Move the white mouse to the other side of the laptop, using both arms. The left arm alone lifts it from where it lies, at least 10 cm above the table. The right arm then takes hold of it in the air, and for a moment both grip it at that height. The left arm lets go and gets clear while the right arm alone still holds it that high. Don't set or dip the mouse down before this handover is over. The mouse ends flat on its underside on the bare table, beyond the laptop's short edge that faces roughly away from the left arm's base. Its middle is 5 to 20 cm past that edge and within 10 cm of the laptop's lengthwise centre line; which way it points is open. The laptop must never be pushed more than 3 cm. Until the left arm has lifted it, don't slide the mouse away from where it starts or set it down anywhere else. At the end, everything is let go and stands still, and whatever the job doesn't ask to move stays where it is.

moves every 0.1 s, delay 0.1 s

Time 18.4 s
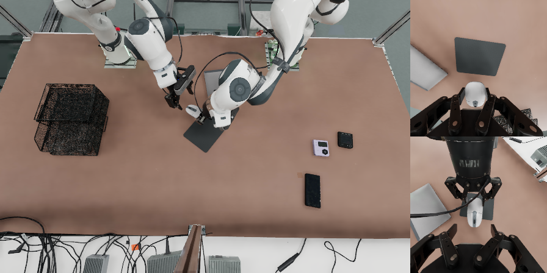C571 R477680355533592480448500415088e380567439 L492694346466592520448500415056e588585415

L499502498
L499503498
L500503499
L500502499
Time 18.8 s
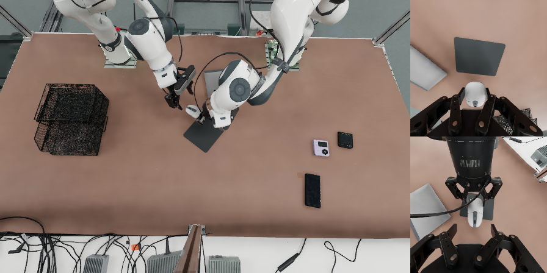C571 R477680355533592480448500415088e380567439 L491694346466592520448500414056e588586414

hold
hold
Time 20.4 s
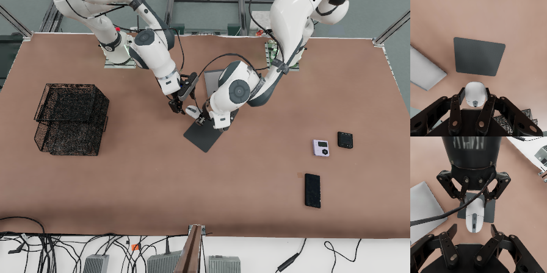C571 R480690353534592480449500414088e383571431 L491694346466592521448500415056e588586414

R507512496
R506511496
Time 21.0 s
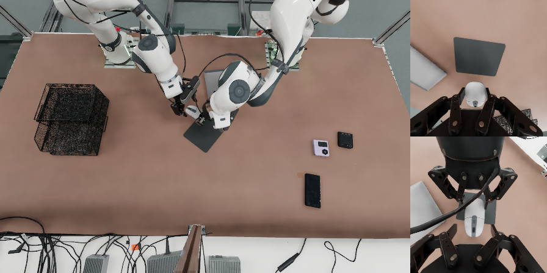C571 R481693352534592480449500414088e384573428 L491694346466592521448500415056e588586414

R504506497
R503504498
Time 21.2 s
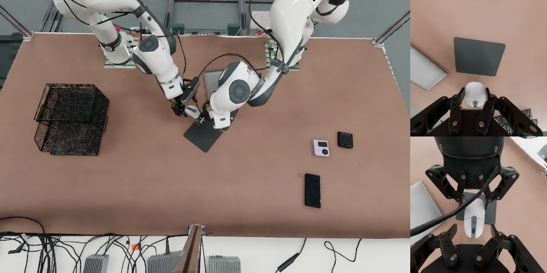C571 R481694352534592480449500414088e385573428 L491694346466592521448500415056e588586414

R503503498
R502503498
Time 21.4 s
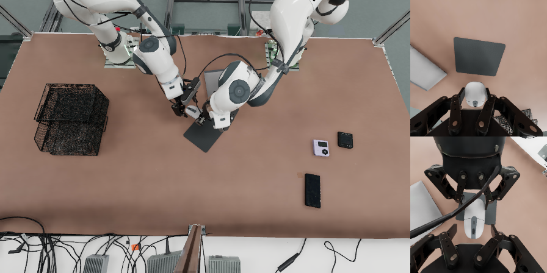C571 R482694352534592480449500414088e385573428 L491694346466592521448500415056e588586414

R502503498
R502503499501502501460
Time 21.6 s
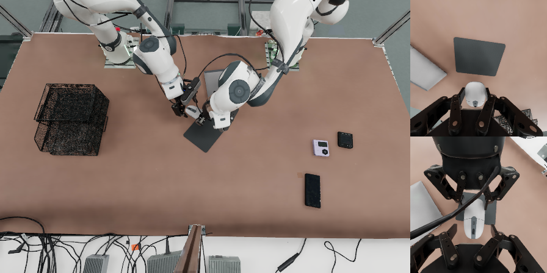C571 R482694351534592479448500414088e385573428 L491694346466592521448500415056e588586414

R502502499501501500460
R501501499500501500460
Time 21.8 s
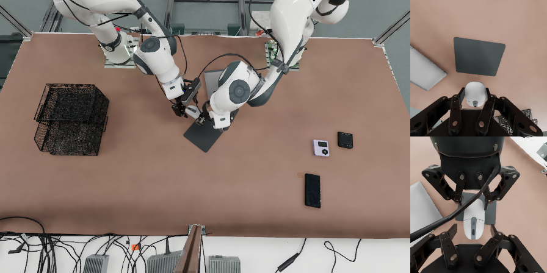C571 R482695351534592479448500415079e385574428 L491694346466592521448500415056e588586414

R500501500500500501460
R499500500500500501460
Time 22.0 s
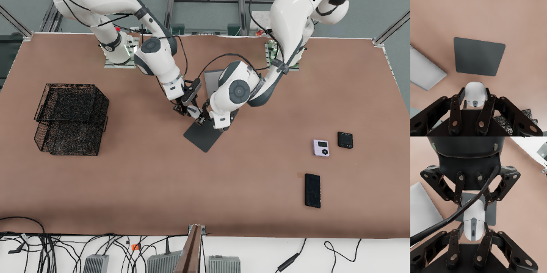C571 R482695351534592479447500415056e386574427 L491694346466592521448500415056e588586414

R499500501500500501460
R499500501500500500460
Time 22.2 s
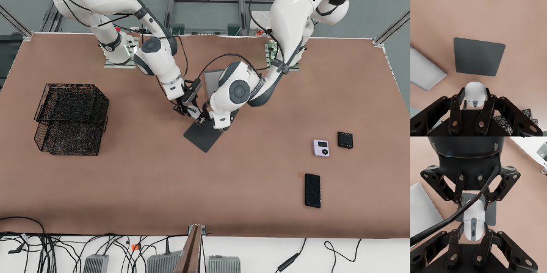C571 R482695351534592479447500415055e386574427 L491694346466592521448500415056e588586414

hold
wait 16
L500500501500500500531
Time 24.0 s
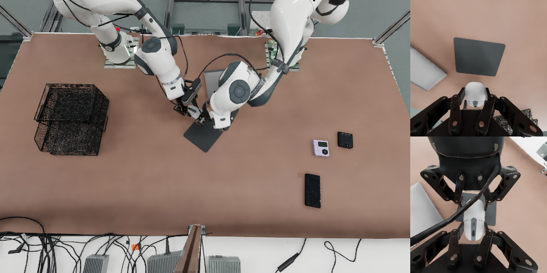C571 R482695351534592479447500415055e386574427 L492694346466592521448500415056e588586414

L500499501500500500531
L500499500500500500531
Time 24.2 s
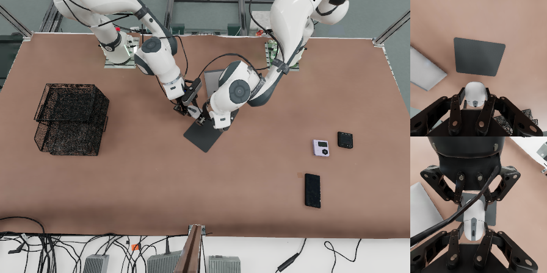C571 R482695351534592479447500415055e386574427 L492694346466592521448500415060e588586414

L501500499500500500523
R500498498 L510489495500500499511
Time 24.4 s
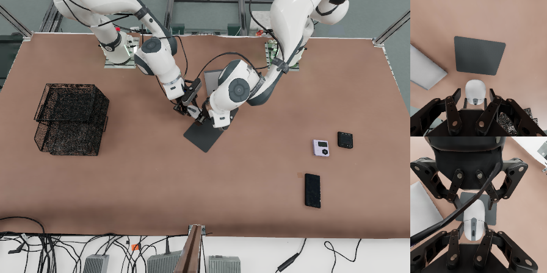C571 R482696352533592480447500415055e386574427 L491693347466592521448500415087e588585414

R500497498 L517478491
R501497498 L518476491
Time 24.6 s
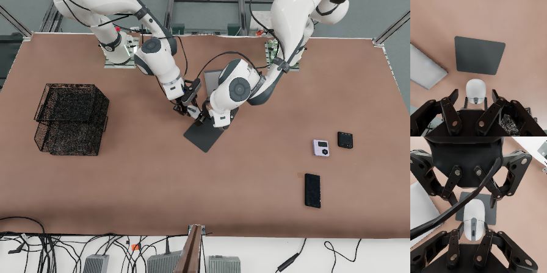C571 R482696352533592479447500415055e386574427 L492692346466592521448500415087e589585415

R501497499 L524470489
R501497499 L528468489
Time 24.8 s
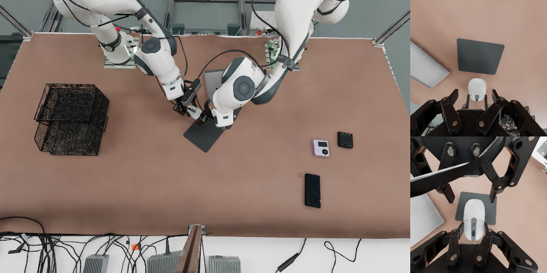C571 R482696351533592479447500415055e386574427 L494688345466592521448501414087e590583415

R501498500 L532467489
R501498500 L527476491
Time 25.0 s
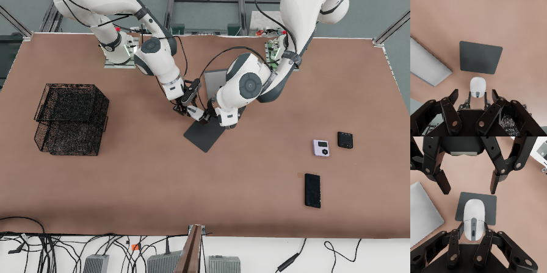C571 R482695351533592479447500415055e386574427 L497682344466591521449501414087e593581417

R499498506500499500490 L529477491
R498499513500498501490 L531477491498503499500
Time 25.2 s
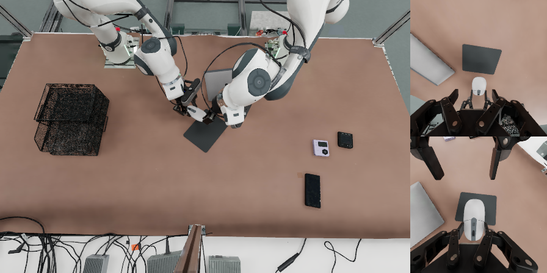C571 R482695351534592479447500415055e386574427 L502676343466591521450501413087e595578419

R496499519 L535475489498503499500
R494499518500498501490 L529480490498503499500
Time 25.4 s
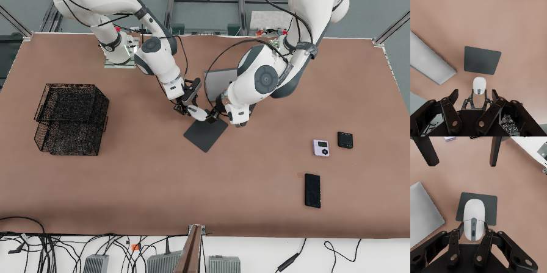C571 R483695352534592479448500415055e386574428 L505673342466592521450502413087e597577420

R490499525500497501490 L531479490498503500500
R488499531500496500490 L533478490498503500500
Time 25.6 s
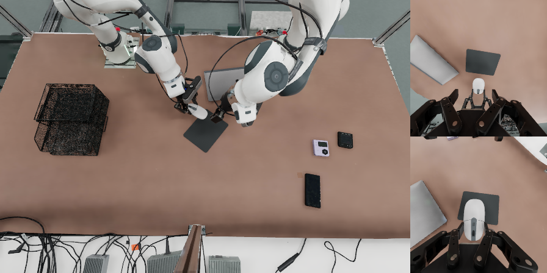C571 R483695355534592480449500414055e385573428 L509669341466592521450502413087e599575421

R487500532500496500490 L531480491498504500500
R484501539500495500490 L523486492498503500500
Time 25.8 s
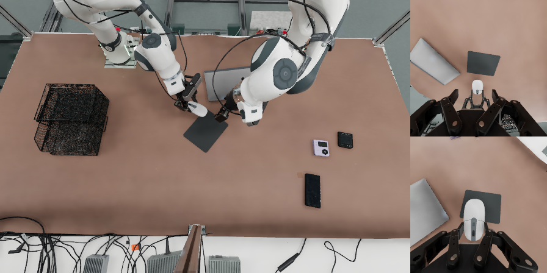C571 R482696360534592481451500413055e385572430 L514665340466592521450502413087e602573423

R483503544500495500490 L514494494498503500500
R483502542500496500490 L506501496498503500500
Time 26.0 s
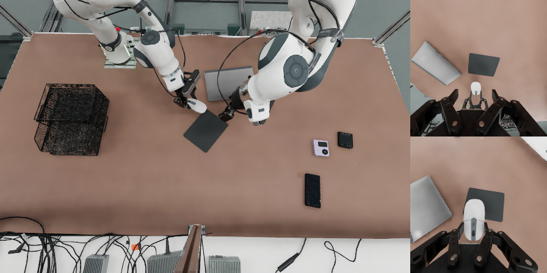C571 R481696365535592482453500412055e384570433 L517662339466592521450501413087e603572424

R482505544500495500490 L503504496498504499500
R482506545500495500490 L502505495498504500500
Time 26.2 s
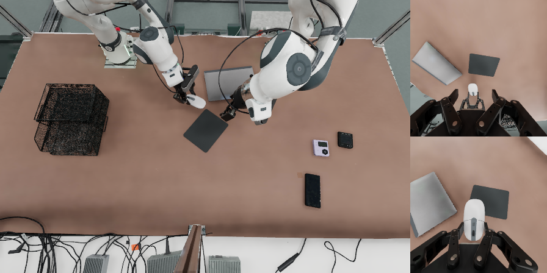C571 R480697372535592483456501410055e383569435 L517662340466592521450501413087e603572424

R481508545500495501490 L501504495498504500500
R481512544499495501490 L501504495498503500500
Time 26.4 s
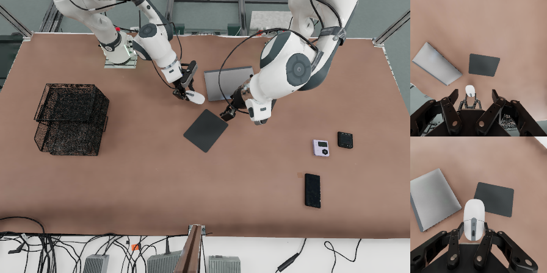C571 R478699378536592485459501409055e382568438 L518662340466592521449501414087e603572424

R481515543499495501490 L501503495
R482517541499495500490 L500503496
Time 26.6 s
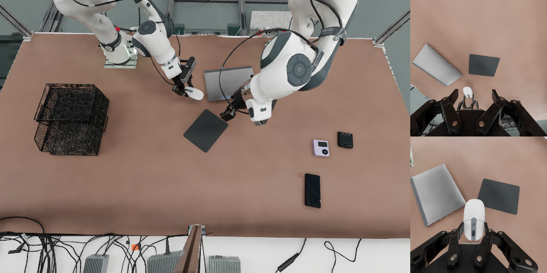C571 R476702385536592486461501408055e382567440 L518662339466592521448500415087e603572424

R484523538499495500490 L498503497
R485528534499495500490 L498502497
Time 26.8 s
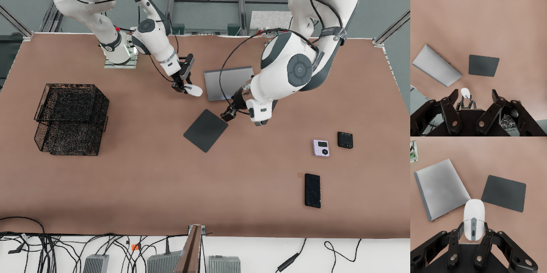C571 R475705391537592487464501407055e382567440 L518663339466592521447500415087e603572424

R487527528499495500490 L498502497
R492534523499495500490 L498502496
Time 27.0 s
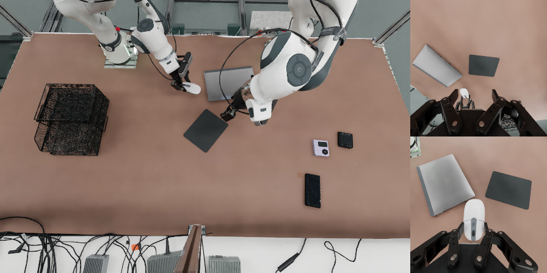C571 R473707395537592487465500406055e383567441 L518663339466592521447500415087e603572424

R495541519500495500490 L499502496
R498546513500495500490 L499502496
